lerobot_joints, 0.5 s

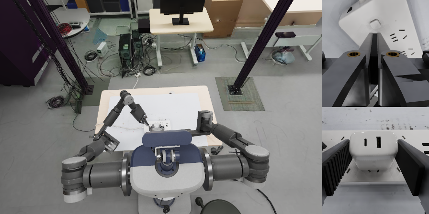R joints -41 108 5 -90 3 108 87, 424 33 68, 71 -1 -71, -2 -100 0, 48. L joints -124 -93 130 -93 -47 110 -118, 440 107 63, -21 -37 -91, 87 -49 0, 0. Camera -159 29 1236, 54 -3 -84, -6 -100 -1
{"right_j1.pos": -40.7, "right_j2.pos": 107.7, "right_j3.pos": 4.9, "right_j4.pos": -89.6, "right_j5.pos": 2.8, "right_j6.pos": 107.9, "right_j7.pos": 86.6, "right_grip.pos": 64, "left_j1.pos": -123.7, "left_j2.pos": -92.8, "left_j3.pos": 129.5, "left_j4.pos": -93.1, "left_j5.pos": -47.3, "left_j6.pos": 110.1, "left_j7.pos": -118.5, "left_grip.pos": 0}

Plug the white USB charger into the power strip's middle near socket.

{"right_j1.pos": -42.1, "right_j2.pos": 107.5, "right_j3.pos": 5.9, "right_j4.pos": -89.6, "right_j5.pos": 1.2, "right_j6.pos": 107.7, "right_j7.pos": 85.2, "right_grip.pos": 5, "left_j1.pos": -123.7, "left_j2.pos": -92.8, "left_j3.pos": 129.5, "left_j4.pos": -93.1, "left_j5.pos": -47.3, "left_j6.pos": 110.1, "left_j7.pos": -118.5, "left_grip.pos": 0}
